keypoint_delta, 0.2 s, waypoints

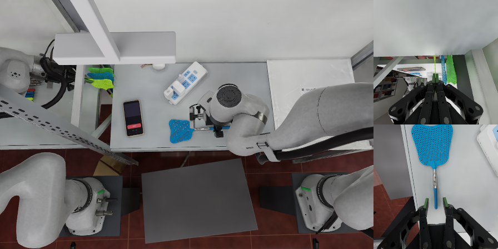R 119 1020 256, -1 100 0, -7 0 100, 45. L -418 1012 452, 76 65 2, -2 -1 100, 4. Camera 1364, 0 97 25, 100 0 0

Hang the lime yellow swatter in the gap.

R502511500501501496501501505 L500500499502499514502499486
